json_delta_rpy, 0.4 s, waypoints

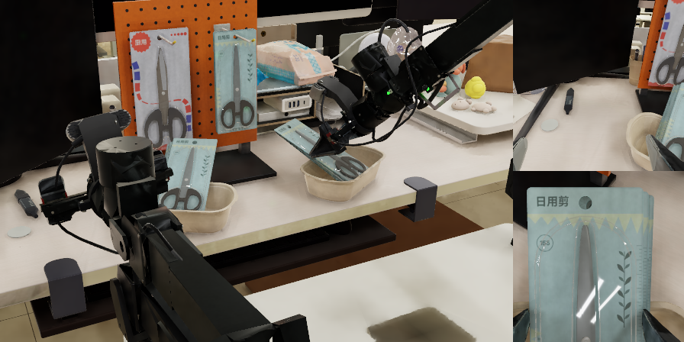R 367 -154 71, 63 35 -69, 48 -88 -1, 79. L 246 304 155, 100 -1 -7, 0 -100 9, 89. Camera -582 487 517, 81 -42 -40, -46 -89 0

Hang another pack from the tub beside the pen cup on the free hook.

{"right": {"position": {"x": -0.5, "y": 2.6, "z": 28.6}, "rotation": {"roll": 0.7, "pitch": -3.3, "yaw": -2.4}, "grip": 0.77}, "left": {"position": {"x": 0.0, "y": 0.0, "z": 0.2}}}
